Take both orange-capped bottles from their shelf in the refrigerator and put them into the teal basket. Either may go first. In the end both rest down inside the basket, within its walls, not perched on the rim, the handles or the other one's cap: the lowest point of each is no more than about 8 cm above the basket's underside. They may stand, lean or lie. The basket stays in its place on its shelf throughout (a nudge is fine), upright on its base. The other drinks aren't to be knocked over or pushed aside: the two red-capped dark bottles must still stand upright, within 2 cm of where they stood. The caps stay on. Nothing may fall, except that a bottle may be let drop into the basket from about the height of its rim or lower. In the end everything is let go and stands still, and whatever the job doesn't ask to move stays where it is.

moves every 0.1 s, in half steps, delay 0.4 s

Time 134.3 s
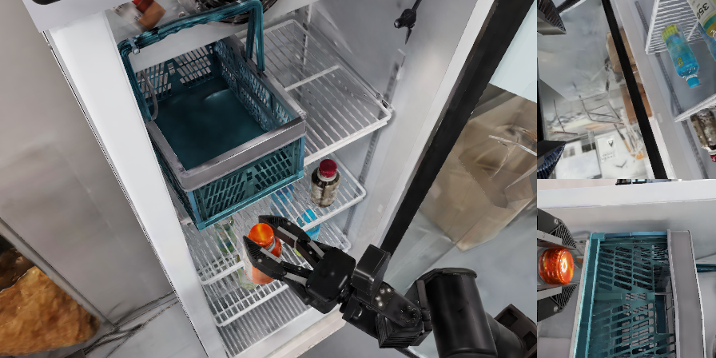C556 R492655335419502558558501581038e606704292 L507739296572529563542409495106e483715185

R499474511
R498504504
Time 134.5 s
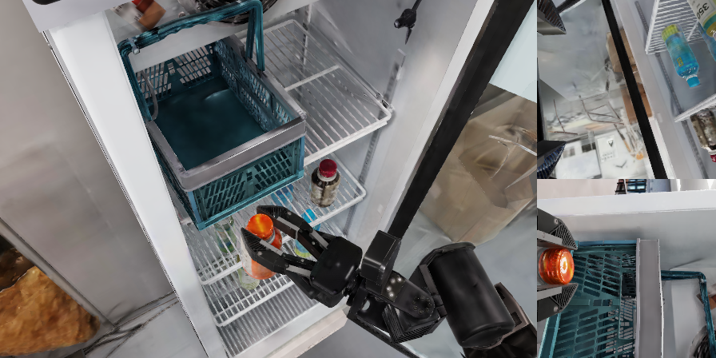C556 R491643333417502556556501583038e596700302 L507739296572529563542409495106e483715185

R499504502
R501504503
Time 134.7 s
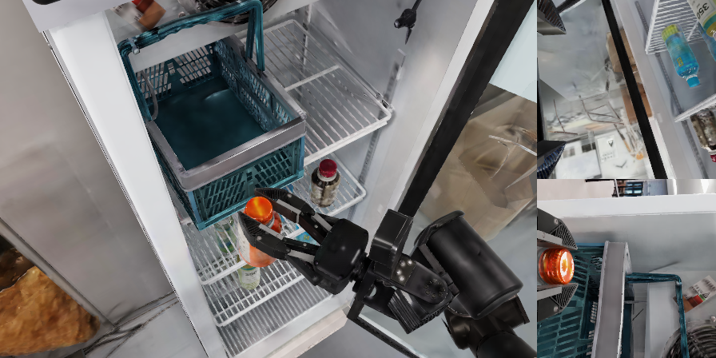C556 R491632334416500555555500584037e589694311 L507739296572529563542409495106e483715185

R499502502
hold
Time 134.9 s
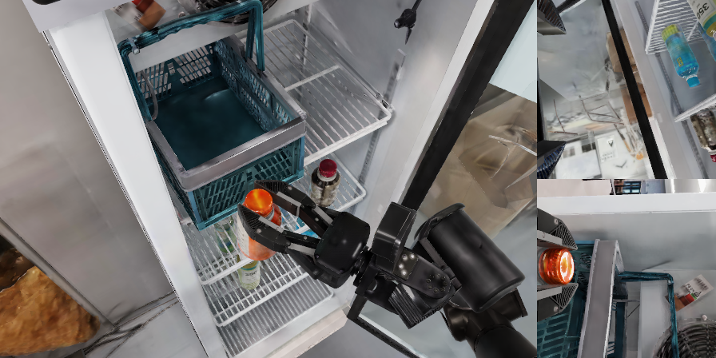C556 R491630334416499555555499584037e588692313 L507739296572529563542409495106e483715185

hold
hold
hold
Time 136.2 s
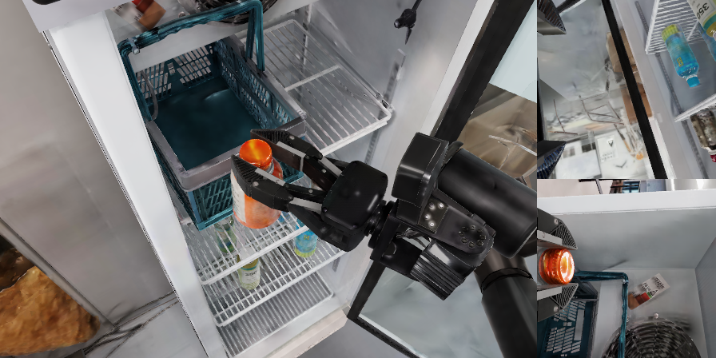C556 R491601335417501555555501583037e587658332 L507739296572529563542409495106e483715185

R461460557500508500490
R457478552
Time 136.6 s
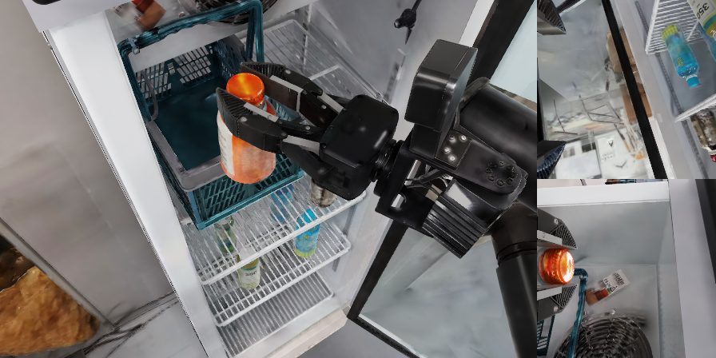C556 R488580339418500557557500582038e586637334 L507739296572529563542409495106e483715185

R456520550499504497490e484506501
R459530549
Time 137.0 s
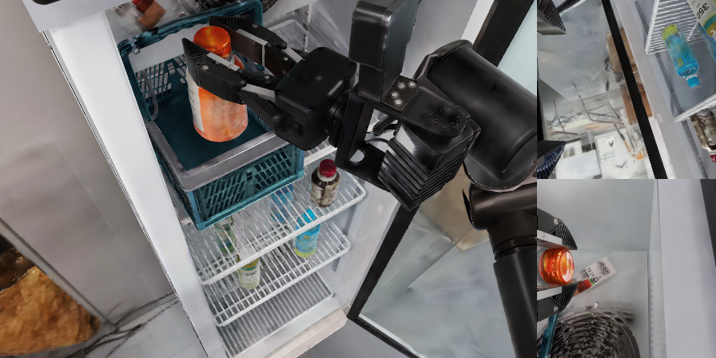C556 R479576350420500560560500580038e581632334 L507739296572529563542409495106e483715185

R485570513
R493570505497502496490
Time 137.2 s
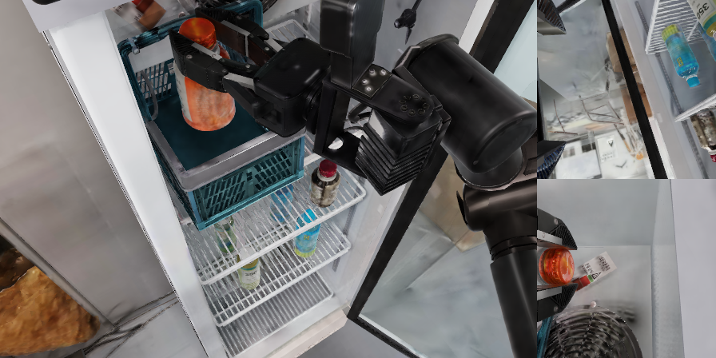C556 R475578355421501561561500579038e580633334 L507739296572529563542409495106e483715185

R497572501
R498572499
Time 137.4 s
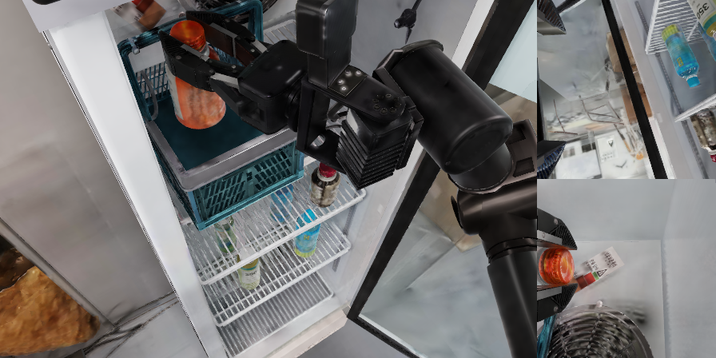C556 R472583359422501562562500578038e579636334 L507739296572529563542409495106e483715185

R500574500497498496490
R499572497
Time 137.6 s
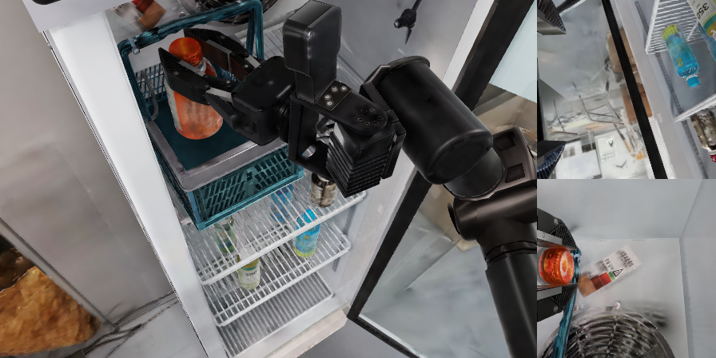C556 R471590360422503562562500578038e580641334 L507739296572529563542409495106e483715185

R500540500
R499530497
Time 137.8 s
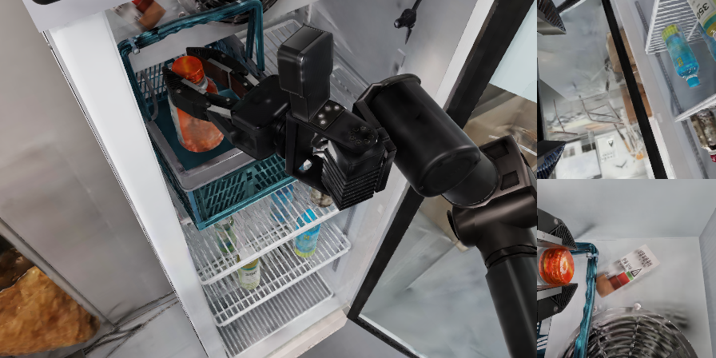C556 R470597361422504563563500578038e581645334 L507739296572529563542409495106e483715185

R501528498
R501528498e503528495
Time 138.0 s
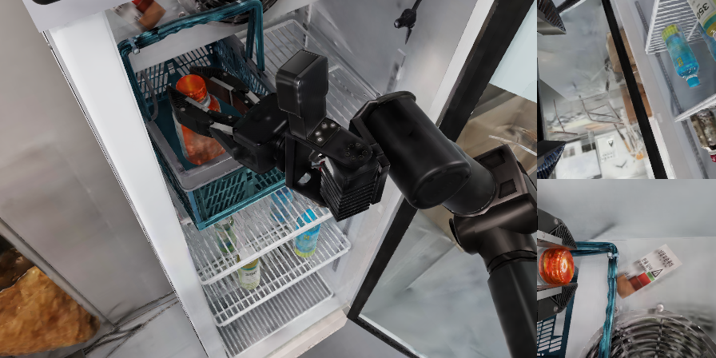C556 R470604361422505562562500578038e584650334 L507739296572529563542409495106e483715185

R501520498e497520496
R501504498499500502527
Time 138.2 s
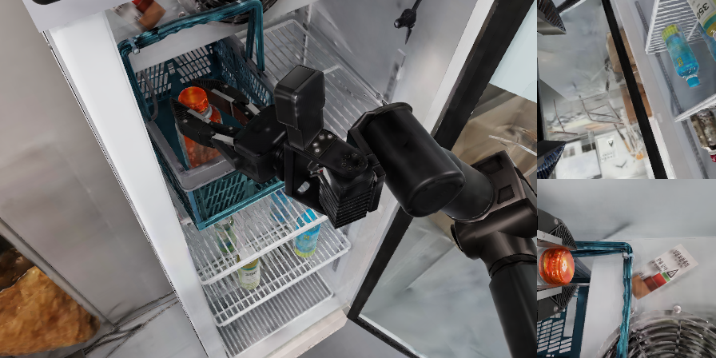C556 R470608361422506562562500578038e585652333 L507739296572529563542409495106e483715185

R499500497499500502527
R499498497499500502525
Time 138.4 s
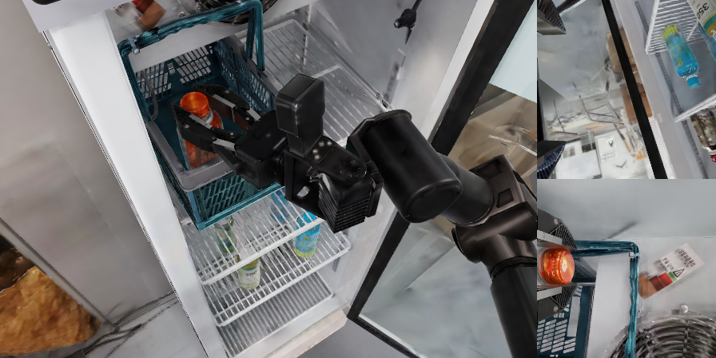C556 R470612361422506562562500578038e586655333 L507739296572529563542409495106e483715185

R499504497500500500511
R516480485
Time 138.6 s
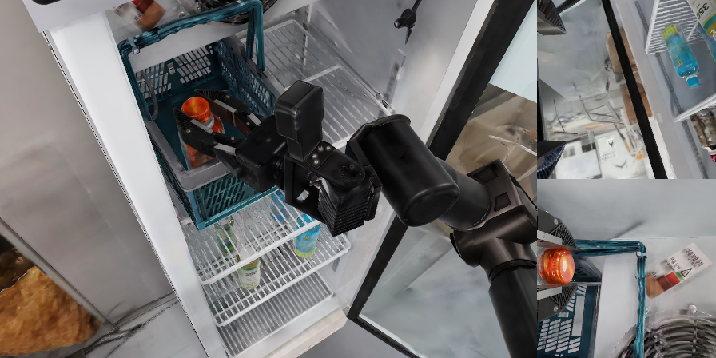C556 R470613361422506562562500578038e586656333 L507739296572529563542409495106e483715185

R534456472
R526460479
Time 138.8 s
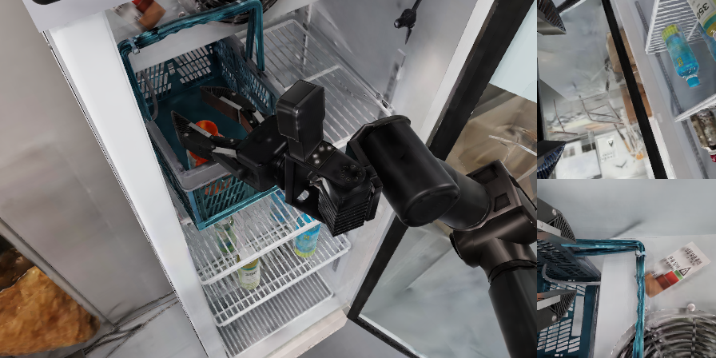C556 R471613361422506563563501578056e586657332 L507739296572529563542409495106e483715185

R508486493
R498506499
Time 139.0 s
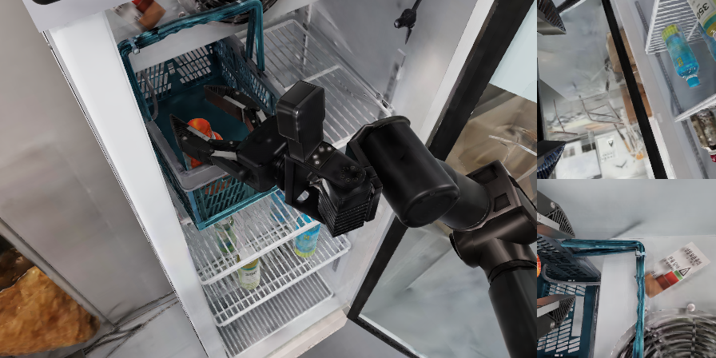C556 R471613360422506562563501578063e586656333 L507739296572529563542409495106e483715185

R498506499
R498506499
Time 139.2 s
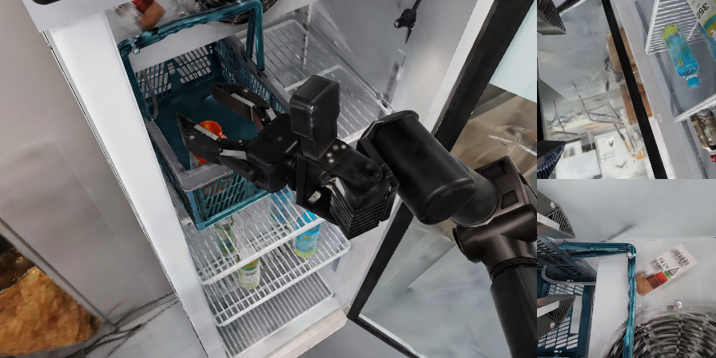C556 R474608358422506563563501578063e586654333 L507739296572529563542409495106e483715185

hold
hold
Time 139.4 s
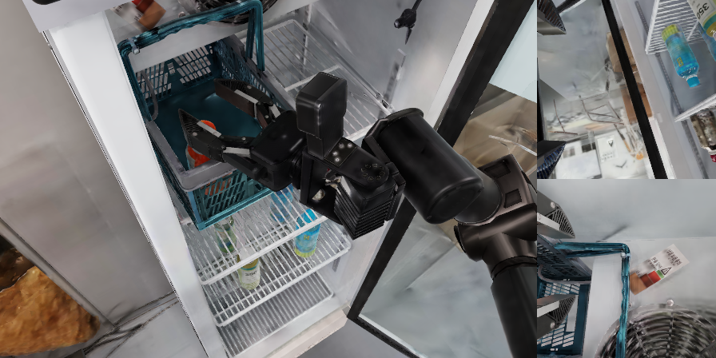C556 R475607357422505563563501578063e587653333 L507739296572529563542409495106e483715185

hold
hold
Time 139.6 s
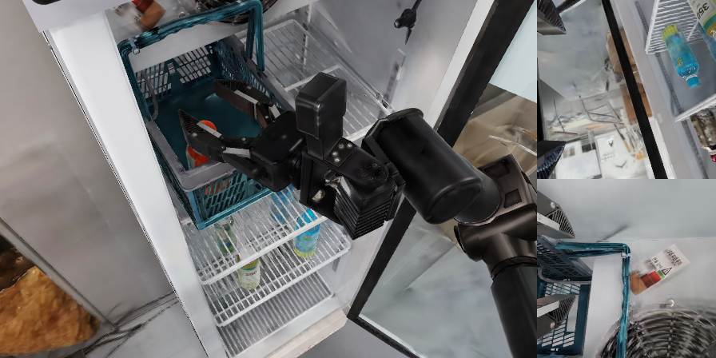C556 R475607357422505563563501578063e587653333 L507739296572529563542409495106e483715185

hold
R518502477502498501500
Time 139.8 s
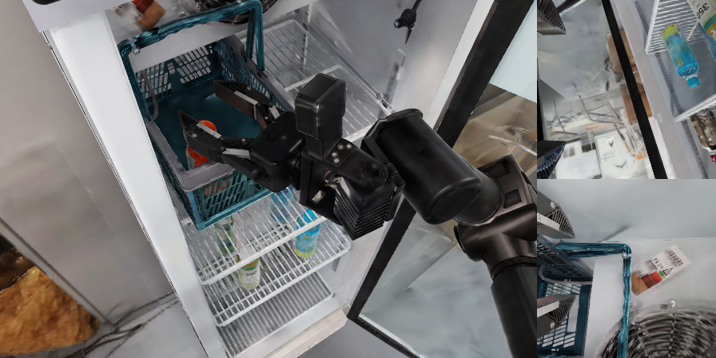C556 R475607357422506563563501578063e587654333 L507739296572529563542409495106e483715185

R533504454504496502500
R542500445503494504500
R542500445503494504500
R543500448503496504500
R542502445503496504500
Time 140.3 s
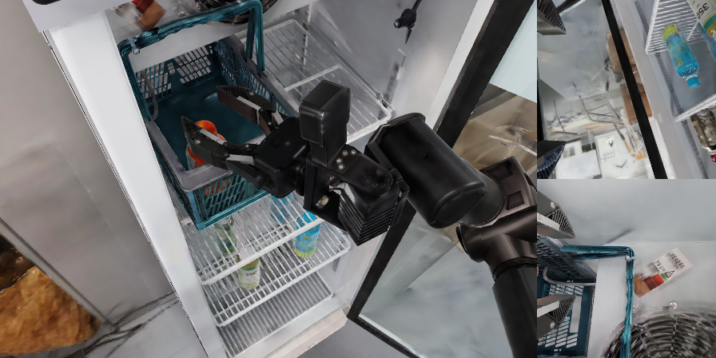C556 R477608354422505562562500579063e589654333 L507739296572529563542409495106e483715185

R538516449503496504500
R535530455503496504500
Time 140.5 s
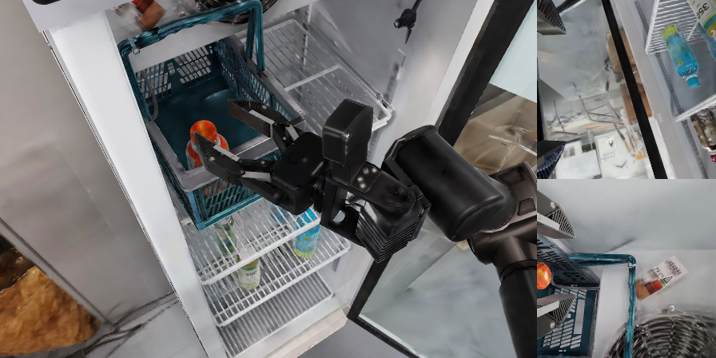C556 R481609348420504560560500580063e592655332 L507739296572529563542409495106e483715185

R523550471
R512562488
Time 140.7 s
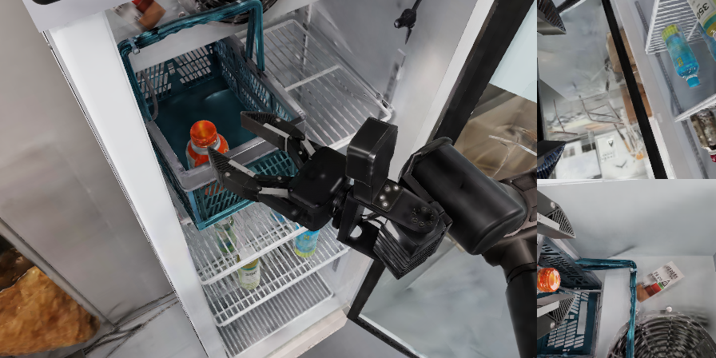C556 R485609343419503559559500581063e596657331 L507739296572529563542409495106e483715185

R506572496
R504572500
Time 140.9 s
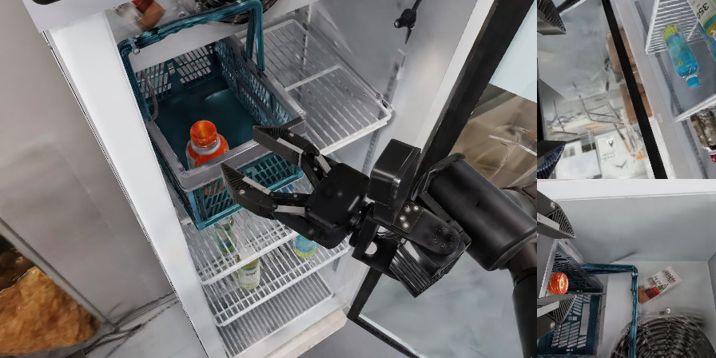C556 R489611338418501558558500582063e600659330 L507739296572529563542409495106e483715185

R502570501
R503572499498502499500
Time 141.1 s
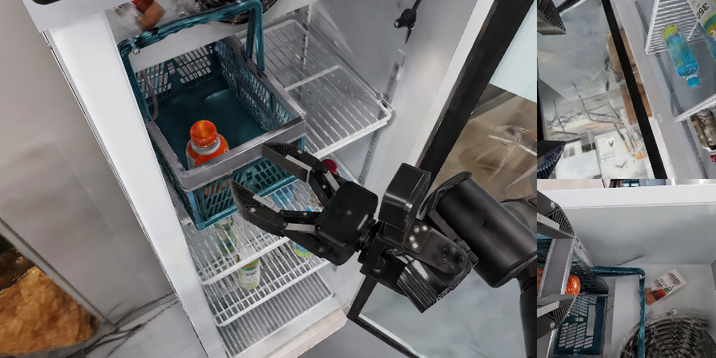C556 R491616336418500557557500582063e604663327 L507739296572529563542409495106e483715185

R503572499
R503574499
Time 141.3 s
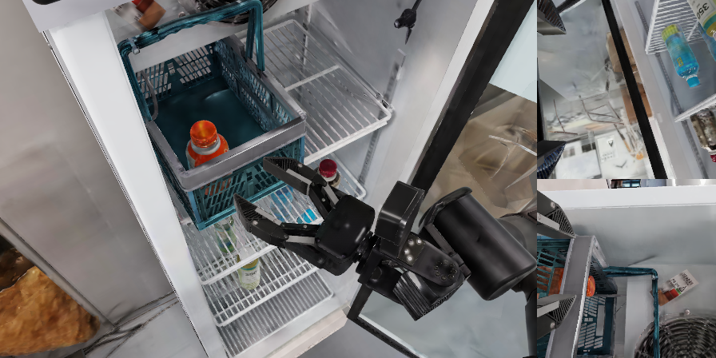C556 R491623336418500557557499582063e608668324 L507739296572529563542409495106e483715185

R503574499498502499505
R503574499498502499505
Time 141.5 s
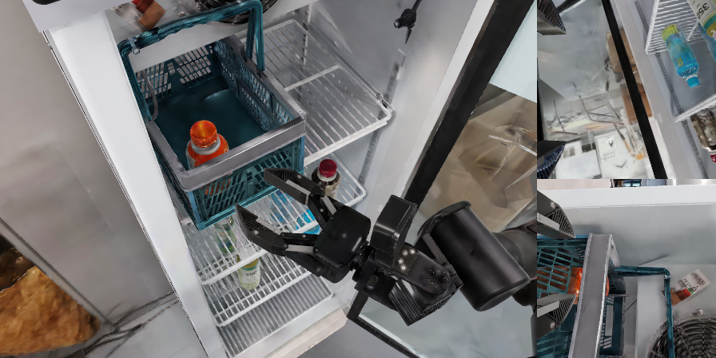C556 R491628336418500557557499582063e610672321 L507739296572529563542409495106e483715185

R501576498496500498505
R502578501
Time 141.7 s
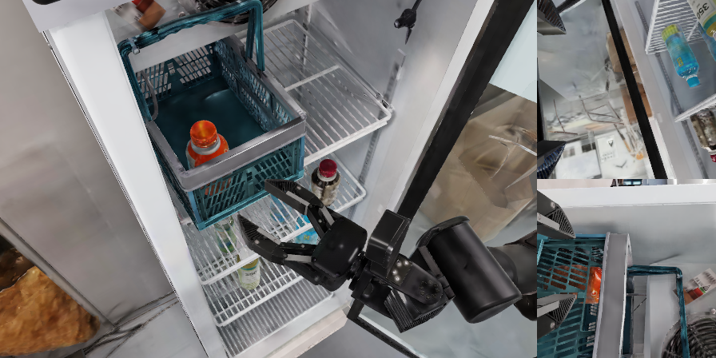C556 R492636336419500558558499581063e614678316 L507739296572529563542409495106e483715185

R497576505498502499500
R497576512
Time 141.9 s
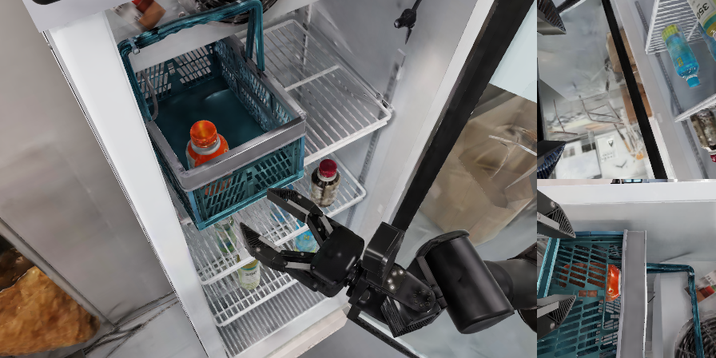C556 R492643336419499559559499581065e618681312 L507739296572529563542409495106e483715185

R490574520496504498500
R486570529496508498500
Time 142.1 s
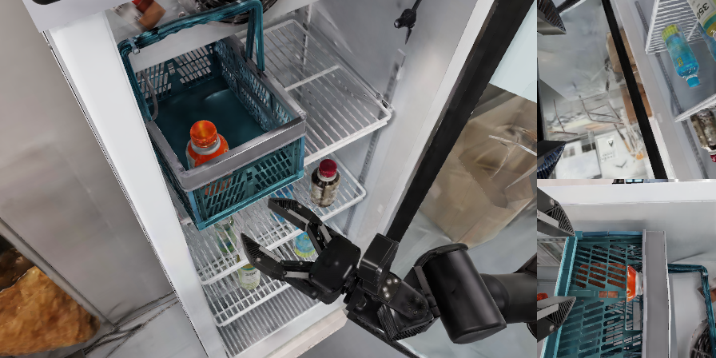C556 R492650336419499559559499581067e621684307 L507739296572529563542409495106e483715185

R478562536496508500500
R476556541497508501500
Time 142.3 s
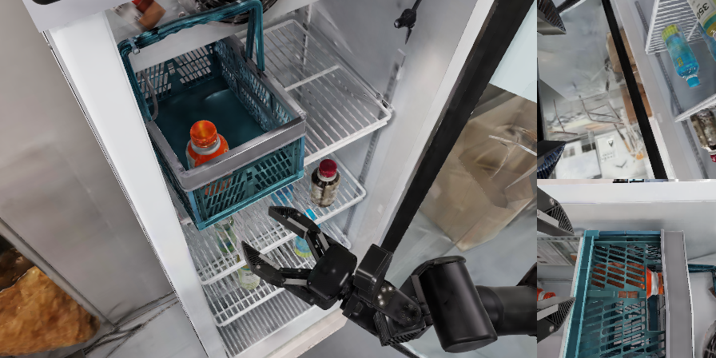C556 R492657337420499559559499580068e624686303 L507739296572529563542409495106e483715185

R475550548498510499500
R475548548498510499500
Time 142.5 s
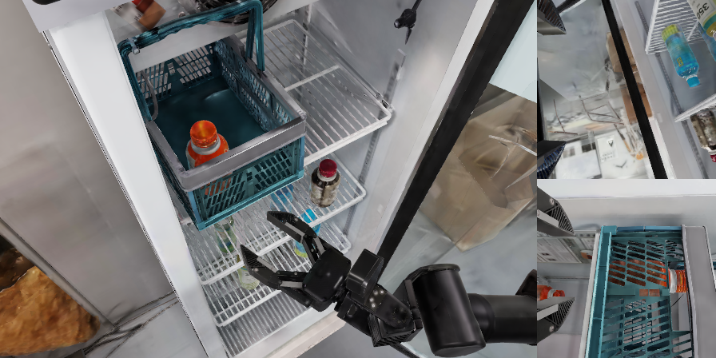C556 R491664339421499561561498579068e624688300 L507739296572529563542409495106e483715185

R474544550500510500500
R472546549500510500500e454532489
